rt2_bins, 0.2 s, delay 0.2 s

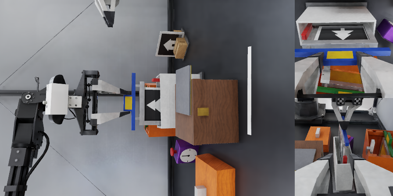R 189 -171 226, 3 100 -9, 100 -3 6, 20. L 194 26 194, 0 2 -100, -9 100 2, 40. Camera -297 11 227, 98 1 -17, -17 0 -98

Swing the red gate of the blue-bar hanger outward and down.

0 127 148 129 124 130 129 169 127 128 146 128 124 128 255
